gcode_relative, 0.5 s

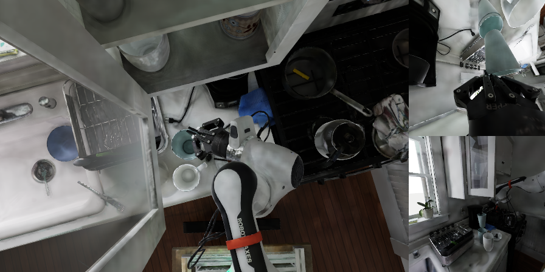R 578 109 313, 45 63 -64, -74 66 13, 6. Camera 499 82 1164, 7 -1 -100, -18 -98 -1

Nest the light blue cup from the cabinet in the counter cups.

G91 G1 X-1.9 Y4.1 Z-11.5 A0.0 B0.0 C0.1 S0.2
